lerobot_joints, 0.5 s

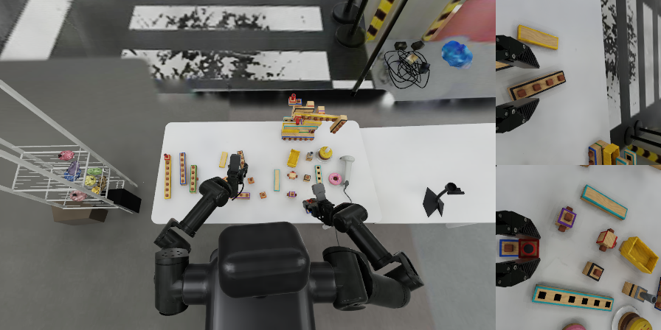R joints 13 -52 13 -117 -62 51 -23, 340 -293 56, 44 12 -89, 26 -97 0, 30. L joints -23 21 -41 -91 53 37 40, 544 65 94, 72 -12 -69, -15 -99 1, 48. Camera 47 22 1337, 37 0 -93, -2 -100 -1
{"right_j1.pos": 12.8, "right_j2.pos": -51.8, "right_j3.pos": 12.9, "right_j4.pos": -117.5, "right_j5.pos": -61.9, "right_j6.pos": 50.8, "right_j7.pos": -22.7, "right_grip.pos": 29, "left_j1.pos": -23.2, "left_j2.pos": 20.5, "left_j3.pos": -41.3, "left_j4.pos": -91.2, "left_j5.pos": 52.6, "left_j6.pos": 37.2, "left_j7.pos": 39.7, "left_grip.pos": 45}

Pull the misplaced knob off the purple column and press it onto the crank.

{"right_j1.pos": 12.8, "right_j2.pos": -51.8, "right_j3.pos": 12.9, "right_j4.pos": -117.5, "right_j5.pos": -61.9, "right_j6.pos": 50.8, "right_j7.pos": -22.7, "right_grip.pos": 0, "left_j1.pos": -27.1, "left_j2.pos": 7.9, "left_j3.pos": -40.0, "left_j4.pos": -77.2, "left_j5.pos": 52.9, "left_j6.pos": 30.1, "left_j7.pos": 52.0, "left_grip.pos": 47}
